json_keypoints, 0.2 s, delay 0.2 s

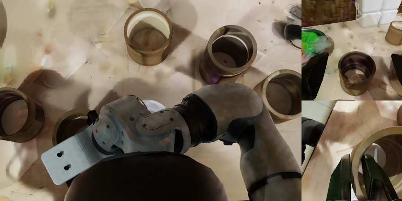R 119 111 115, -27 44 -86, 89 45 -6, 12. L 157 283 181, 91 -33 -25, -34 -94 2, 82. Camera 112 6 710, 17 -1 -99, -6 -100 0
{"right": {"points": [151.5, 58.1, 217.9, 104.5, 103.7, 116.1, 133.1, 118.0, 114.3]}, "left": {"points": [48.0, 323.0, 211.0, 140.2, 235.5, 182.1, 174.3, 331.3, 180.0]}}

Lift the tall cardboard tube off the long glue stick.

{"right": {"points": [205.4, 65.7, 232.6, 167.0, 116.9, 130.6, 184.9, 125.9, 130.3]}, "left": {"points": [48.0, 323.0, 211.2, 140.1, 235.4, 182.2, 174.3, 331.2, 180.2]}}
